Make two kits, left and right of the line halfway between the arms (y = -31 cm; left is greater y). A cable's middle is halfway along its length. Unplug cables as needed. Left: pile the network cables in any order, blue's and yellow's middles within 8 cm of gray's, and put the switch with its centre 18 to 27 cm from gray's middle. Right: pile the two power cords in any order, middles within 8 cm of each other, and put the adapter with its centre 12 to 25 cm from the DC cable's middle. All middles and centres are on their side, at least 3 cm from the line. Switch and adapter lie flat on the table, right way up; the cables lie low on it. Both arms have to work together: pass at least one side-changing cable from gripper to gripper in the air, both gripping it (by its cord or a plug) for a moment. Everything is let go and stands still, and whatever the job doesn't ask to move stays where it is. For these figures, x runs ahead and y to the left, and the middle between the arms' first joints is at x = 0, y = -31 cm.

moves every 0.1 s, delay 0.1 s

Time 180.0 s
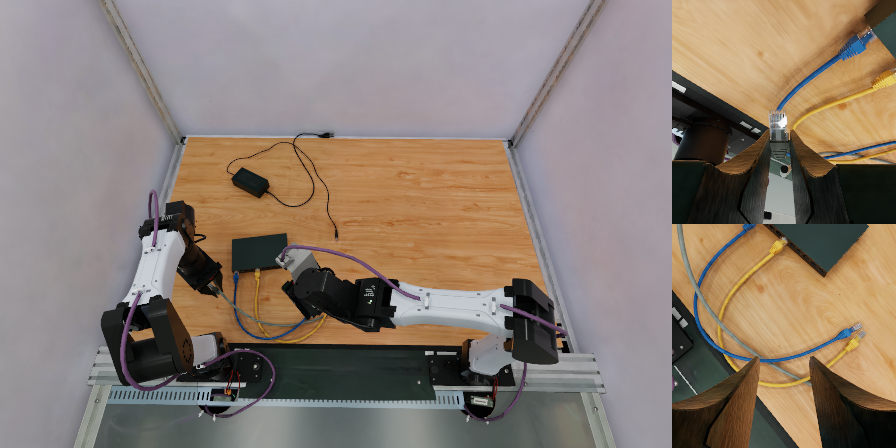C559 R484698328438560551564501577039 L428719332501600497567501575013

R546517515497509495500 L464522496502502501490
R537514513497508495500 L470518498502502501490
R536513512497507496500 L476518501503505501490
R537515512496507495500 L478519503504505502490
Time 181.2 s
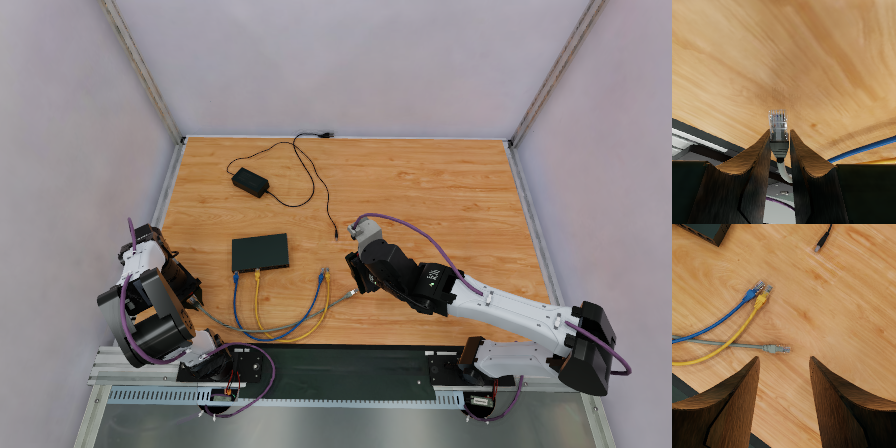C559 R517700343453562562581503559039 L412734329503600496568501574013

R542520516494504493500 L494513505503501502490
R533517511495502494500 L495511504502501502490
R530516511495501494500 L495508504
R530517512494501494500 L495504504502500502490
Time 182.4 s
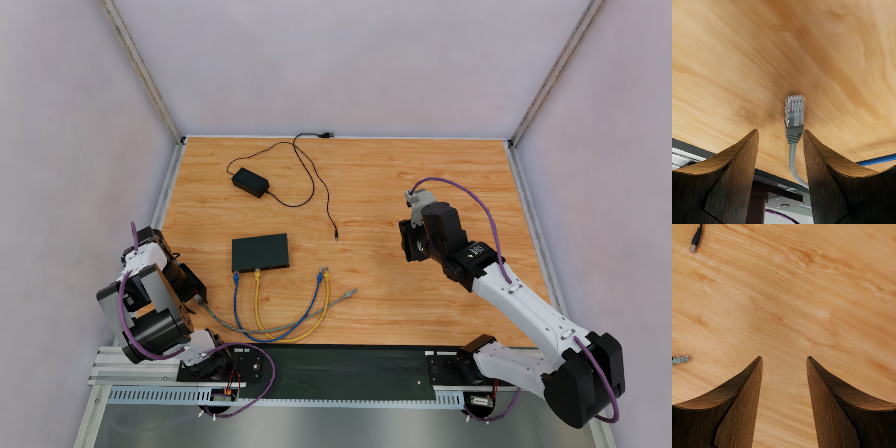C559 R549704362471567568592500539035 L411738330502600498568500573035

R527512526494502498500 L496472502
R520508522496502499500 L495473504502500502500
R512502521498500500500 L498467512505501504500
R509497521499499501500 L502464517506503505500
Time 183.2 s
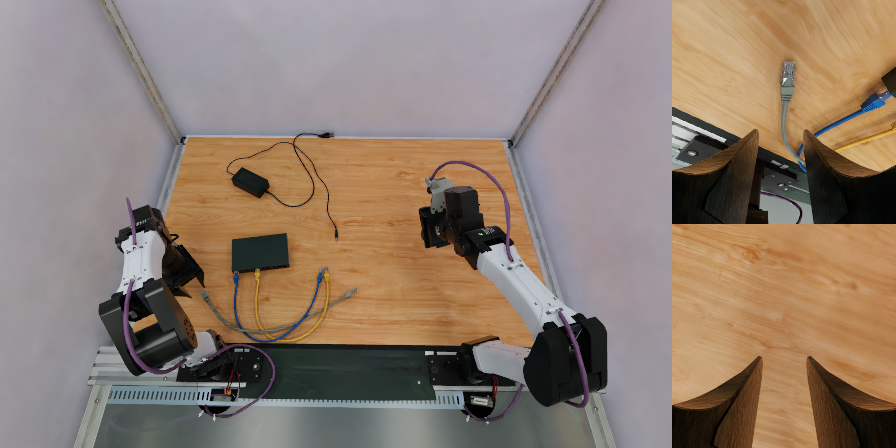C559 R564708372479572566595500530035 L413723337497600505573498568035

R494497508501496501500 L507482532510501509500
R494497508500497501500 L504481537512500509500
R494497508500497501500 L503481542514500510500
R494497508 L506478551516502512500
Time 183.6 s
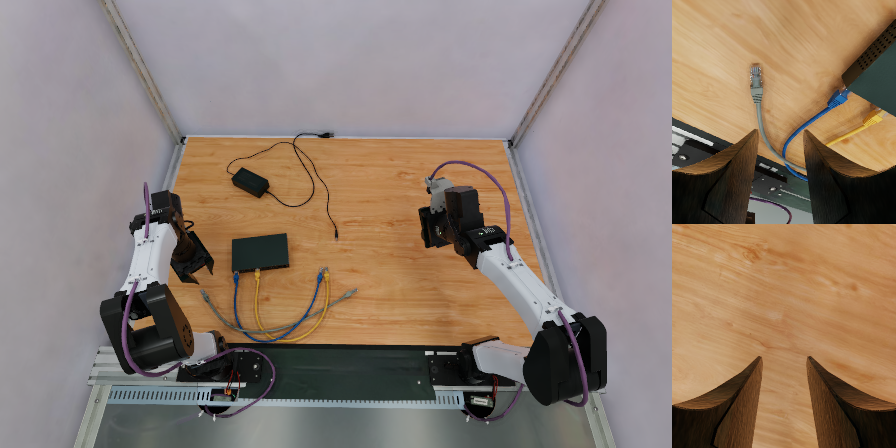C559 R564708372479572566595499532035 L418719344492599511578499563035

R494497508 L504482545515501510500
R494497508 L504483546515500510500
R494497508 L504483547515500510500
R495498507 L507480556517501511500
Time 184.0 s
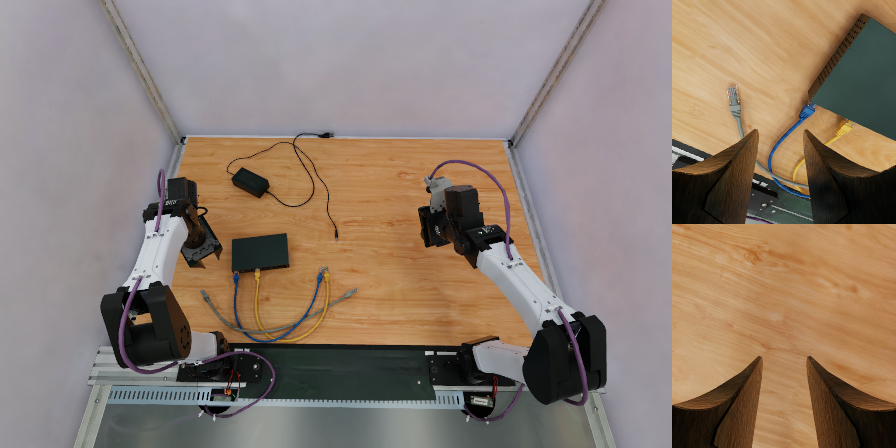C559 R563708373478572566595500532035 L421715354485597520581500558035

R497500503 L506482549516501509500
L506483549516500508500
L507484550517500508500
L512483558518501509500
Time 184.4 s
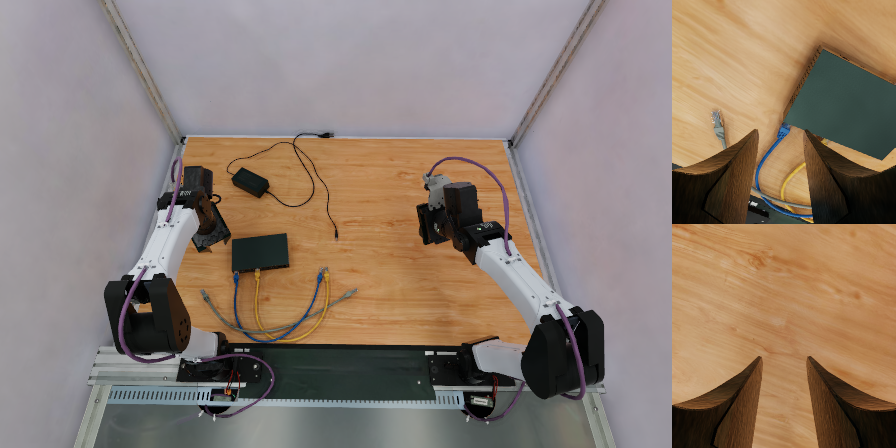C559 R562707374476572565594500534035 L424713364480594529584501554035

L509484550517500507500
L510484551517499507500
L510484553517499507500
L515483560518500508500
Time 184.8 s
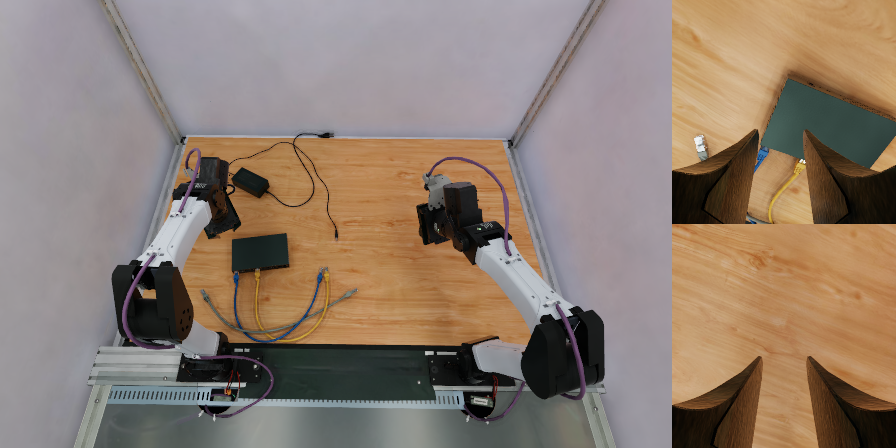C559 R562707374476572565594500534035 L429712374476590537587502550035

L513484551517500506500
L513485550517499505500
L513485551517498505500
L518486559518499505500
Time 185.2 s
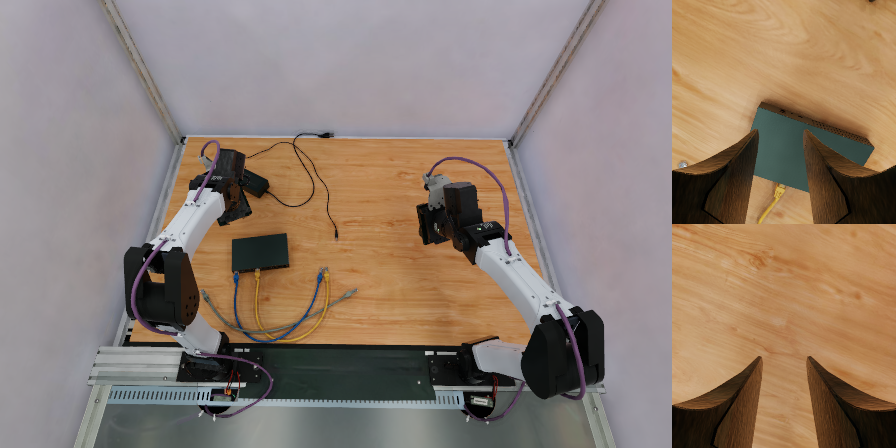C559 R562707374476572565594500534035 L433713385473585544589504546035

L516487550516499504500
L516488549516498503500
L516487550516498503500
L521487558518498503500
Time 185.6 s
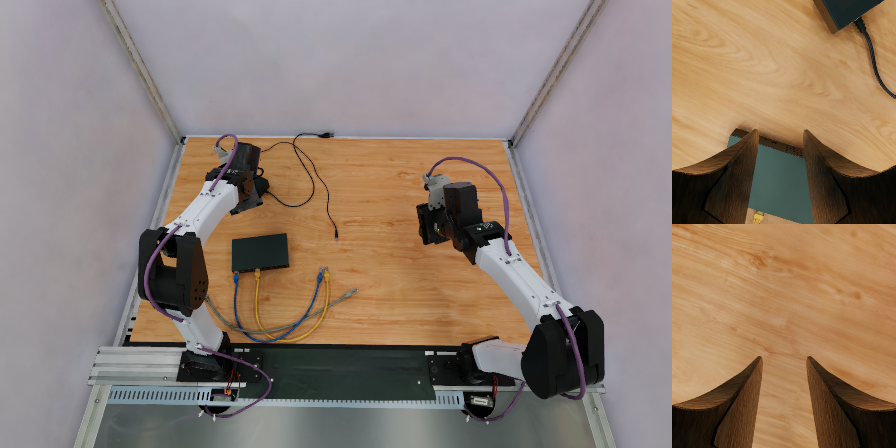C559 R562707374476572565594500534035 L438714395471582550590505544035

L518488548516498502500
L519489547516498502500
L519488548516498502500
L523487557517498502500
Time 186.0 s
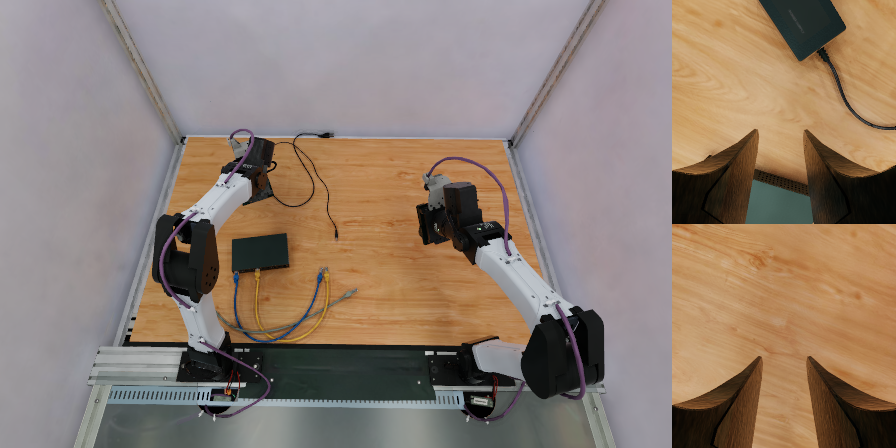C559 R562707374476572565594500534035 L444716405470578555591505542035

L519487547516498502500
L519489546515498502500
L519488546515498502500
L523487555517499502500
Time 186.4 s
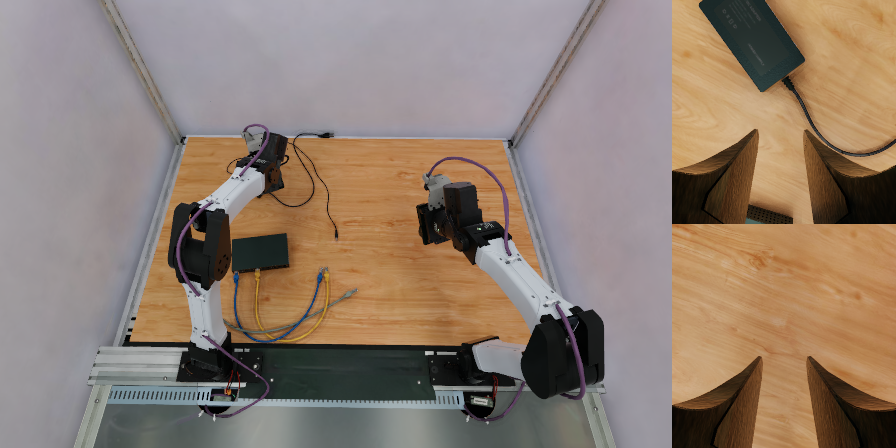C559 R562707374476572565594500534035 L450719416469574560591505541035

L520487546515499501500
L520489543514499502500
L520487545515499502500
L524486553516499503500
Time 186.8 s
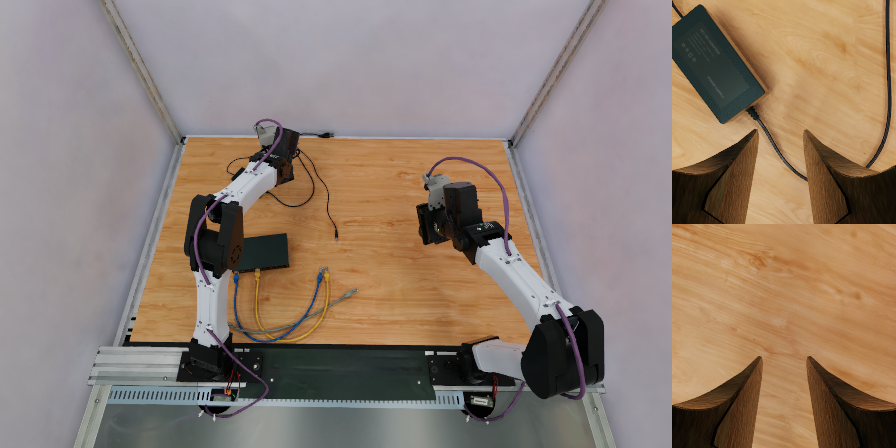C559 R562707374476572565594500534035 L456721426469569565592504540035

L519487542514500502500
L519489540513500503500
L517488538513500503500
L519484543514499503500
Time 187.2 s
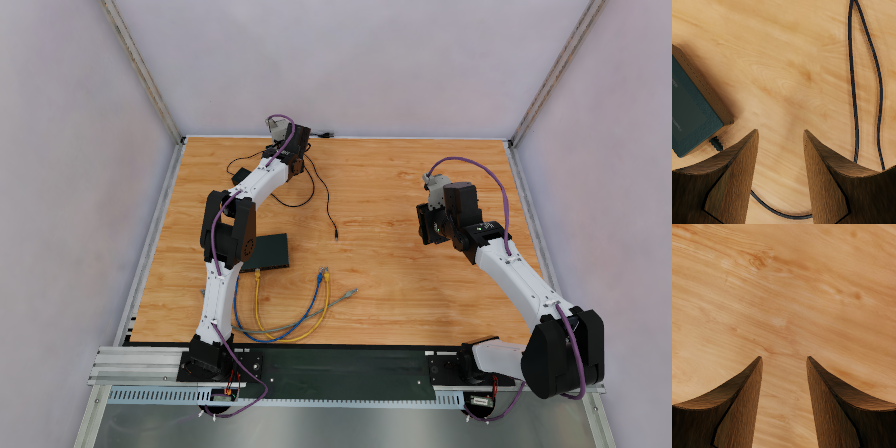C559 R562707374476572565594500534035 L461723437468565569592504539035

L518487538513500502500
L514487528511500502500
L510487522510499502500
L509484522510499502500
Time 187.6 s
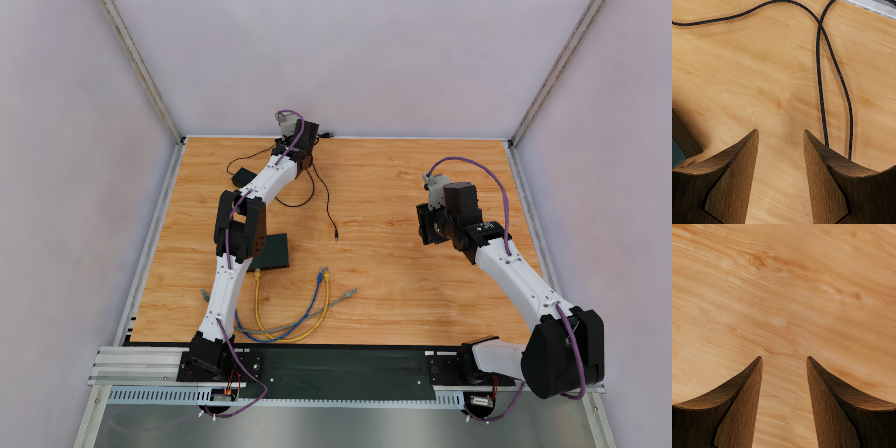C559 R562707374476572565594500534035 L466725445468561573593504537035

L509482523510499501500
L509484520509499501500
L508486517508499501500
L507488515507499501500
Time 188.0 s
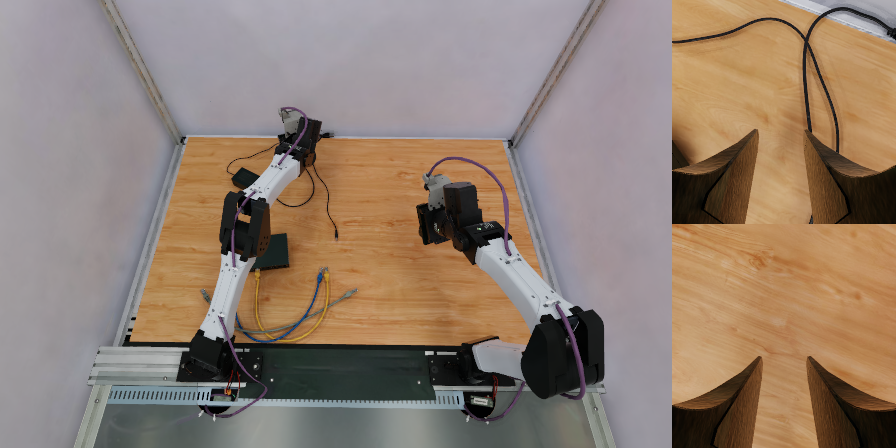C559 R562707374476572565594500534035 L468724449468557576593503537035

L508489514507499501500
L507488513507499501500
L506488510506498501500
L504487508506498501500
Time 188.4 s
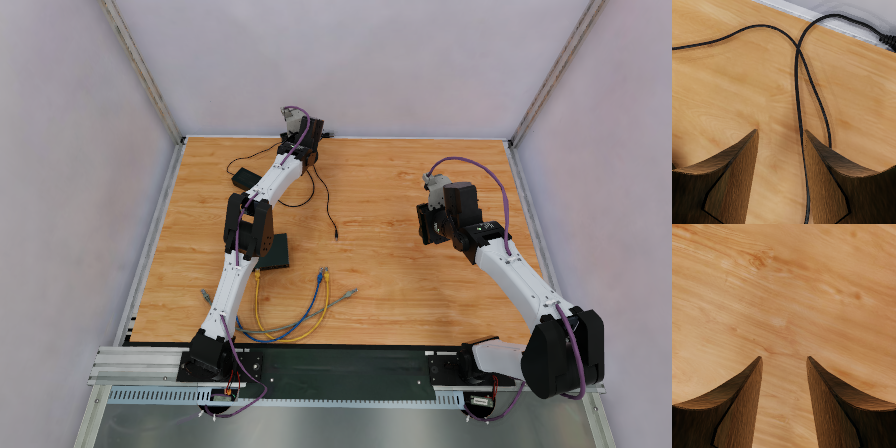C559 R562707374476572565594500534035 L469725452469556576593503536035

L503486508506498501500
L503486507506498501500
L503486507506498501500
L503486507506499500500
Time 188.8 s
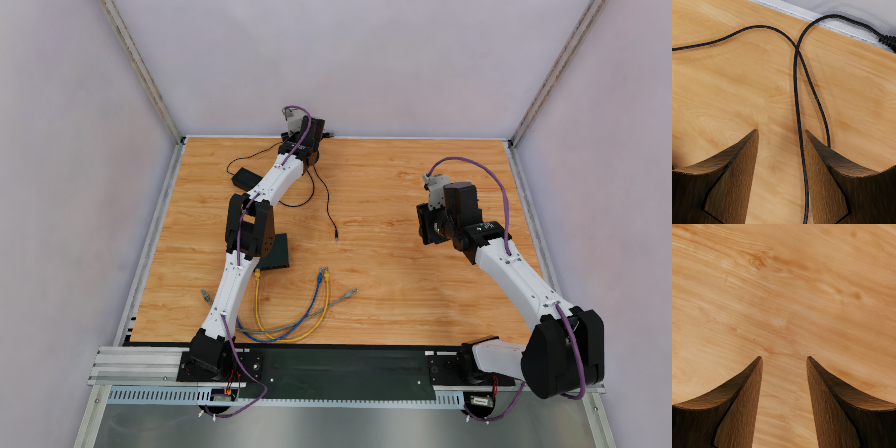C559 R562707374476572565594500534035 L469725452468556576593503537035

L503487507506499500500
L503487507506499500500
L503487507506499500500
L503487507506499500500
L503487507506499500500
L503487507506499500500
L503488506506499500500
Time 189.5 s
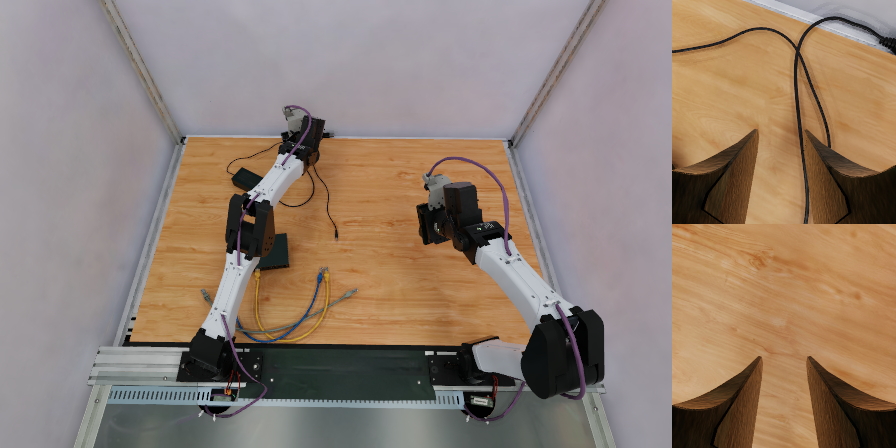C559 R562707374476572565594500534035 L469724452467555577593504537035

L503490505505499499500
L502491504504499499500
L501493503
L500494502
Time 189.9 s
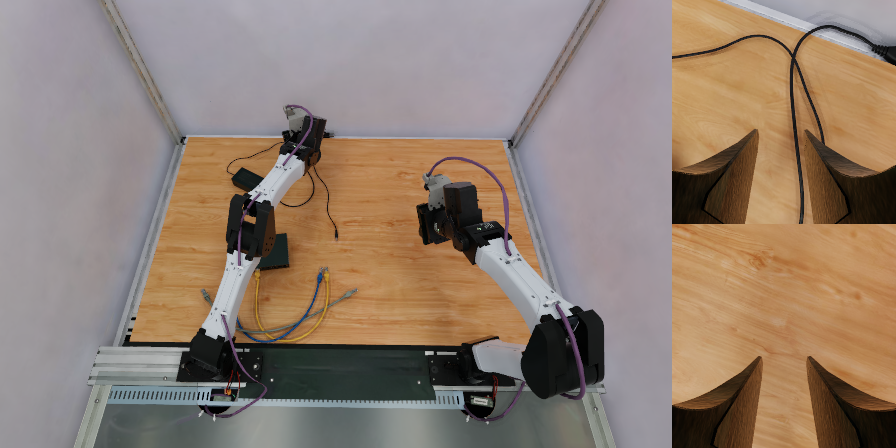C559 R562707374476572565594500534035 L470723453467553578593503537035

L501494502
L501494502
L501494502
L501494502
L501494502
L500494502
L501494502
L501494502
L500503506502499499496
L500512510
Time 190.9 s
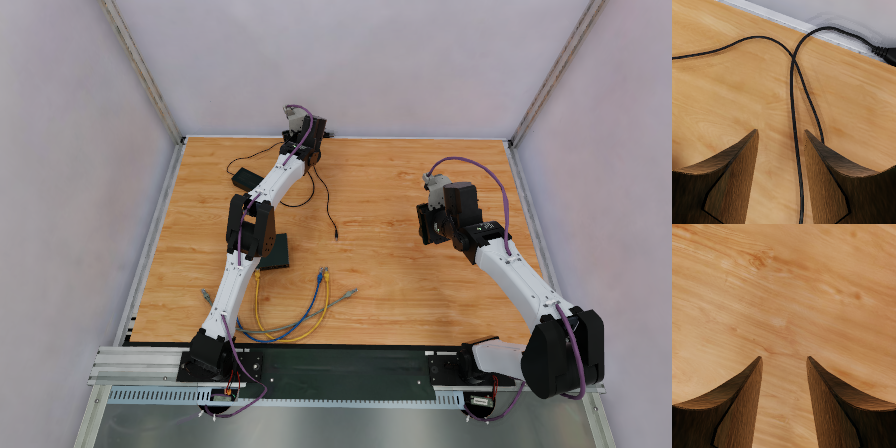C559 R562707374476572565594500534035 L470723453467553578593503537035

L499520514502499499495
L498528515
L496527513
L496521511
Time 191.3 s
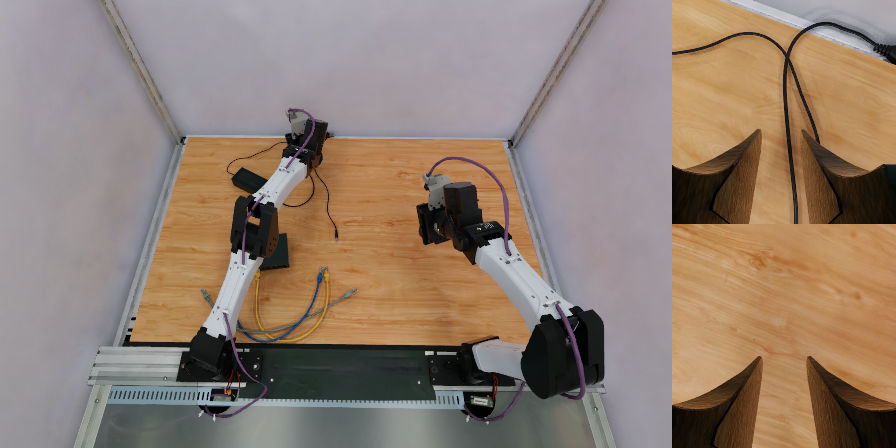C559 R562707374476572565594500534035 L471730456467553578593503537030

L497508509
L497502508503500498500
L497501508504500498500
L497504507503500498500
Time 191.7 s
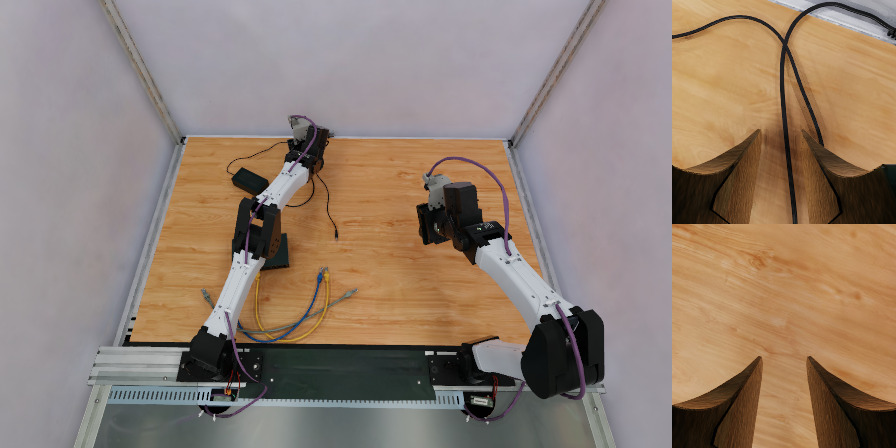C559 R562707374476572565594500534035 L471735457467553578593504537030

L496509505
L495512503
L495516502
L495518501
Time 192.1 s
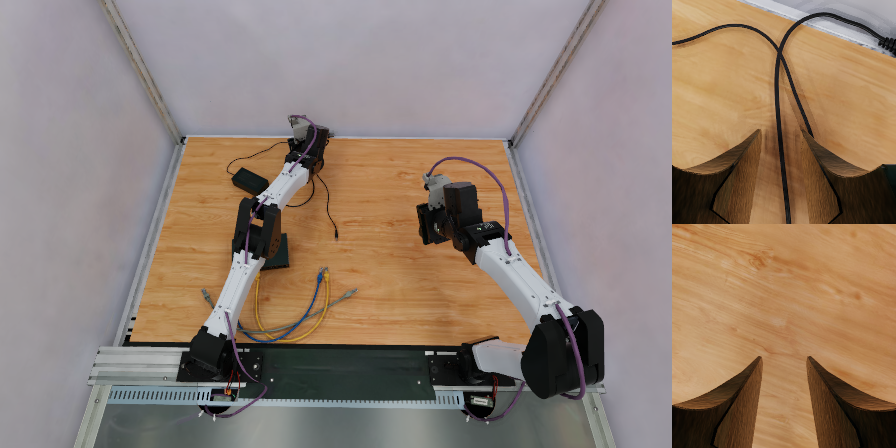C559 R562707374476572565594500534035 L472735458467551579593502537030

L495519501
L494518501
L495515501
L494513500
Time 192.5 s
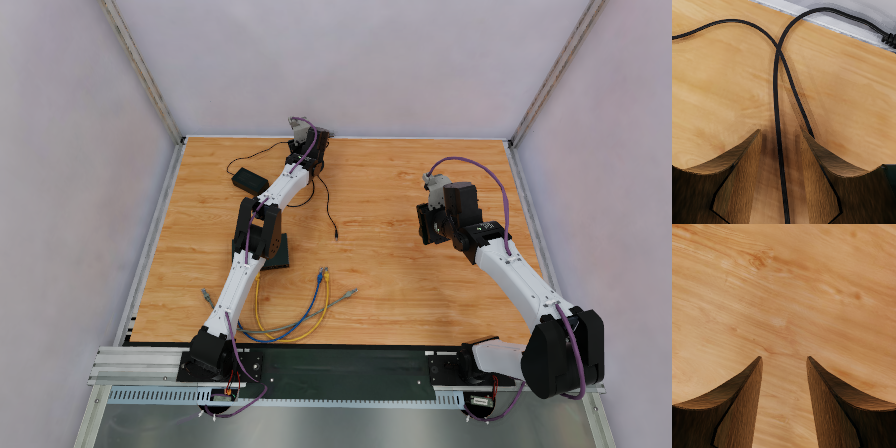C559 R562707374476572565594500534035 L472737458467551580593501537030

L494512500
L494512500
L494512499
L494512499498500500495
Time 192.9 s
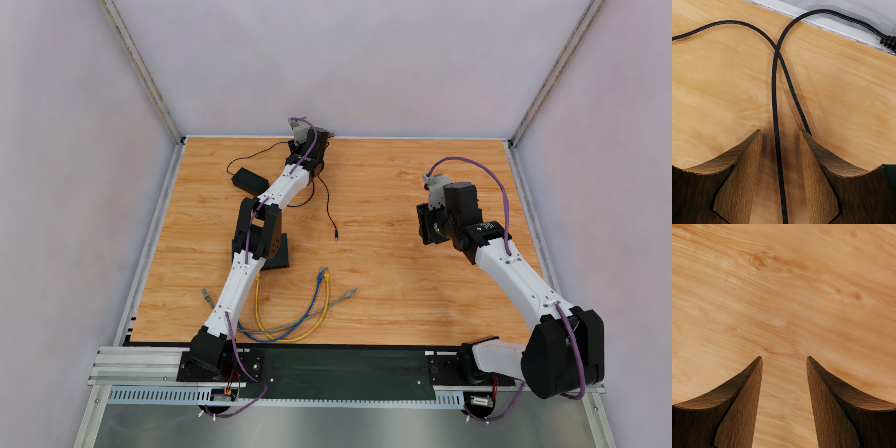C559 R562707374476572565594500534035 L472737459468550580593501537030

L494512499498500500495
L494512499498500500492
L493512498497500500492
L493512498497500500492
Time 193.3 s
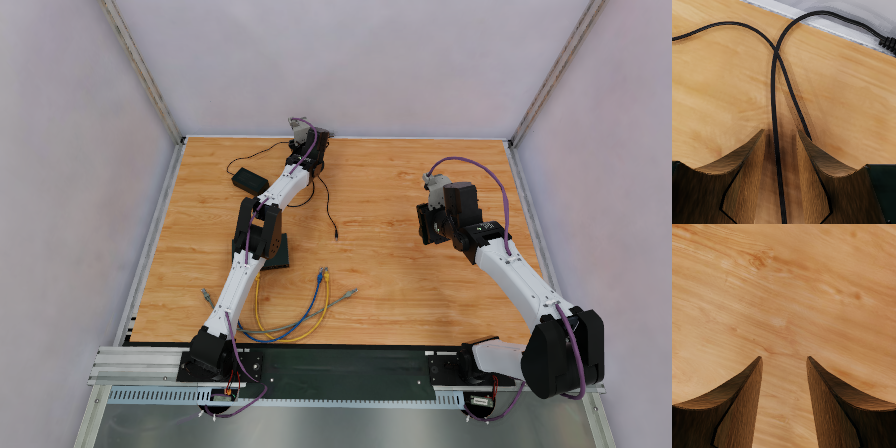C559 R562707374476572565594500534035 L472737459468550581593500537022

L493512497497500501492
L493512497496500501492
L493512496496500501493
L493512495496500501495
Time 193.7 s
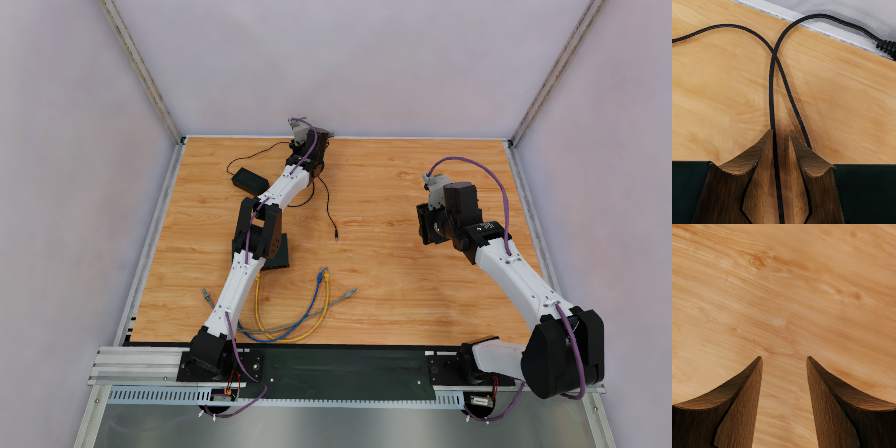C559 R562707374476572565594500534035 L472737459468549581593499537011

L493512495496500501495
L493512495495500501495
L493512494494500501500
L493512493494500501500
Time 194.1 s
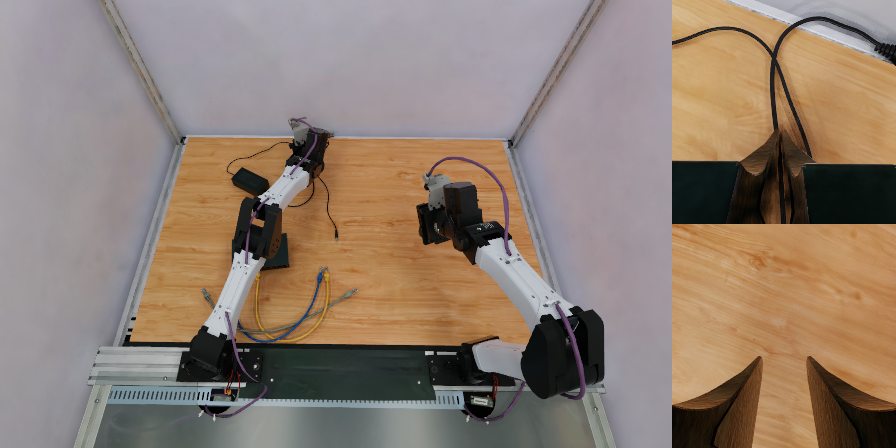C559 R562707374476572565594500534035 L472737460468548582593499537002

L493512493494500501500
L493512493494500501500
L493512493494500501506
L493512493494500501500
L493512493494500501500
L493512494494500501500
L493511494494500501500
L494510495495500501500
L494510495495500501500
L494510495495500501500
L494510495495500501500
L494510495495500501500
L494503494495499501500
L494497493495499501500
L494490493495498501500
L496484494496498500500
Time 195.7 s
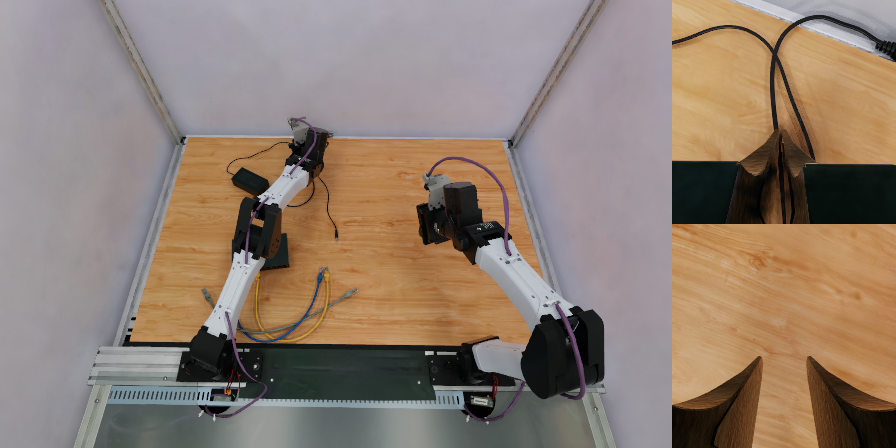C559 R562707374476572565594500534035 L472737459467549581593500537002

L497484496497498500523
L500486499501499499523
L504486504504499498517
L506487506506499497500
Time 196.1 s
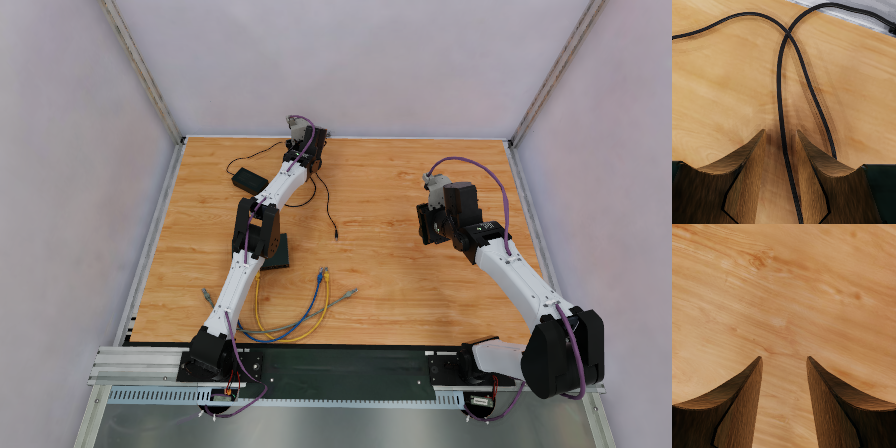C559 R562707374476572565594500534035 L469737456465555576592506538024

L507486507506499497500
L507486507506499497500
L507485507506499497500
L507485507506499497500
L507485507506499497500
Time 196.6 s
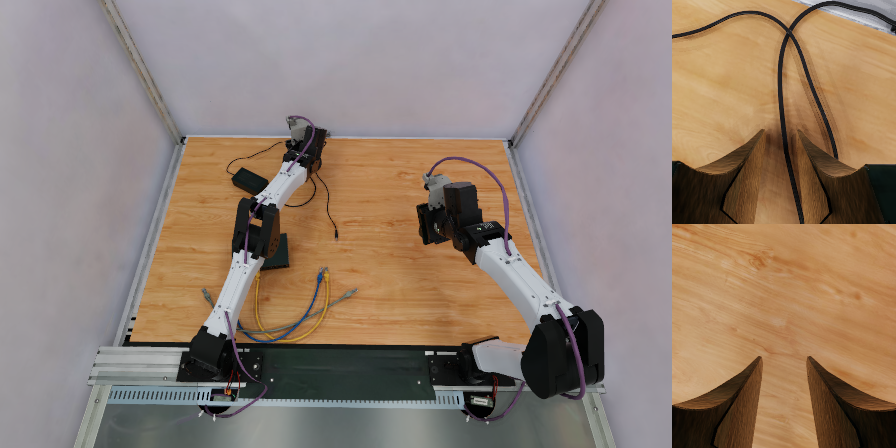C559 R562707374476572565594500534035 L469737456465555576592507538024

L508489508507499496500
L508493508507499496500
L508497509507499496500
L509501509507499496500
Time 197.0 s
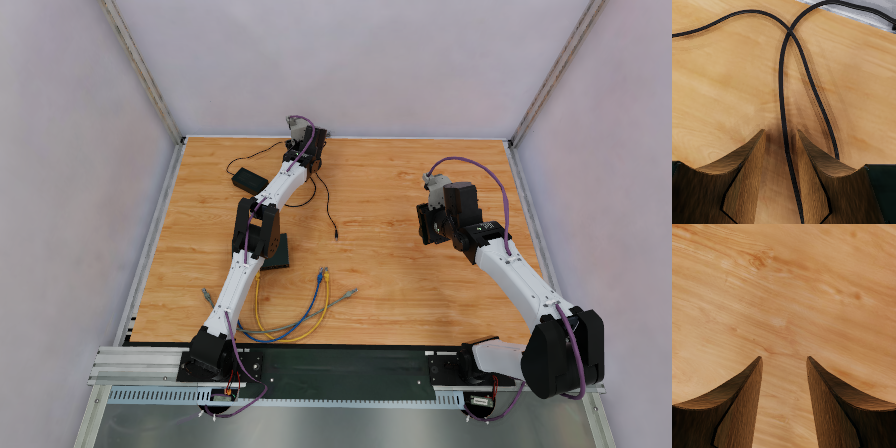C559 R562707374476572565594500534035 L469737456465555576592507538024

L508504506505500497500
L508508505504500497500
L508511502502500497500
L507514498500500498500
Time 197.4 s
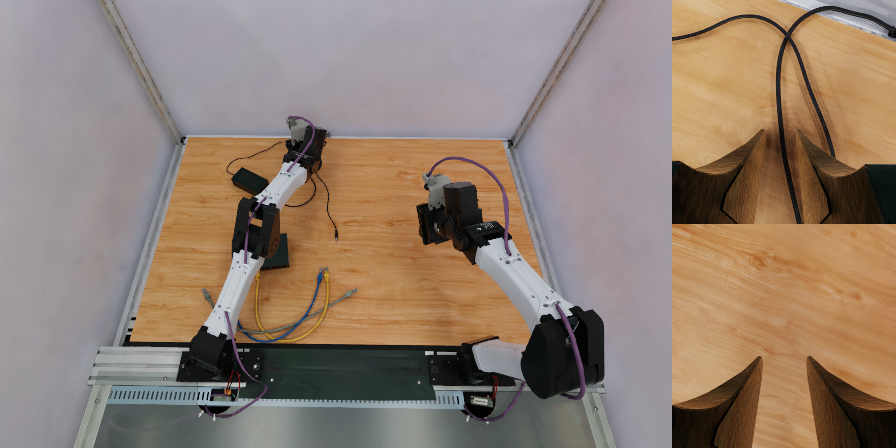C559 R562707374476572565594500534035 L469737457465554577592506538024

L506518496498501498500
L506521494497501499500
L506525491495501499500
L506528489493502499500
